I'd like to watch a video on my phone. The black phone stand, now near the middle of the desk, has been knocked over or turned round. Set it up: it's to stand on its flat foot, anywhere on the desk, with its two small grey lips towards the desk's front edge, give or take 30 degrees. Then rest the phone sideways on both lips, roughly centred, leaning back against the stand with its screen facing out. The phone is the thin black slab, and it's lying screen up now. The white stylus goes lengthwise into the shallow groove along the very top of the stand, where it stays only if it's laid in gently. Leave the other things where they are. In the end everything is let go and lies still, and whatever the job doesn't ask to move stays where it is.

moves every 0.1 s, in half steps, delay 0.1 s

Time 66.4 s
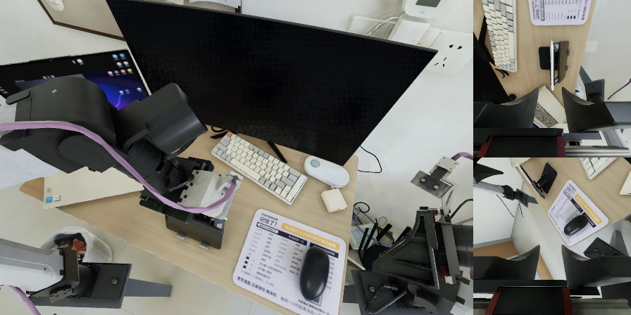C557 R559603265425562524566568531049 L474604294534594502465515407052

L499496501
hold
hold
hold
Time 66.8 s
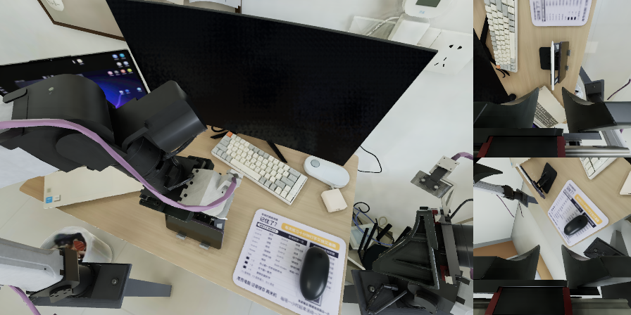C557 R559603265425562524566568531049 L474603294534594502466515407052

hold
hold
hold
hold
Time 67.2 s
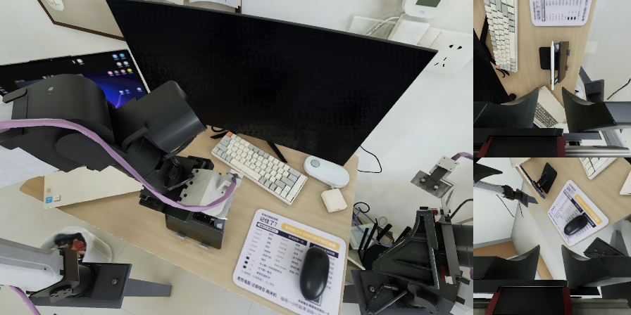C557 R559603265425562524566568531049 L474603294534594502466515407052

hold
hold
hold
hold
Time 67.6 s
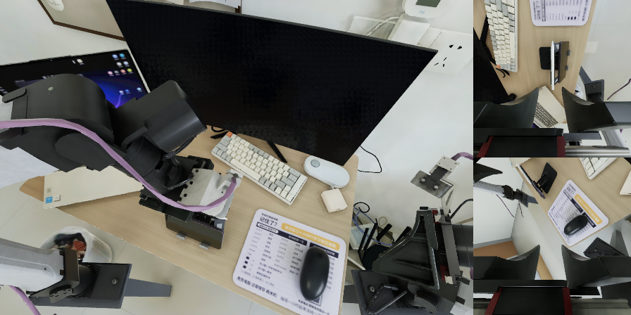C557 R559603265425562524566568531049 L474603294534594502466515407052

hold
hold
hold
hold
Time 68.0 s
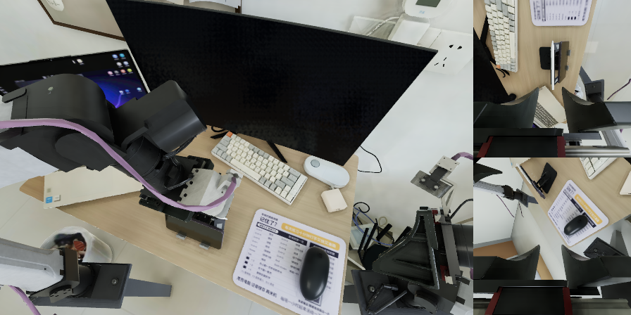C557 R559603265425562524566568531049 L474603294534594502466515407052

done
